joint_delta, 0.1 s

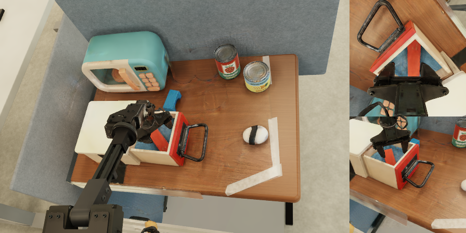R joints 9 -3 31 8 49 -41, 282 54 85, 13 10 -99, -70 71 -2, 48. Camera 10 -250 744, 41 35 -85, 19 -94 -29

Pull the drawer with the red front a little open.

R509507492502496525500
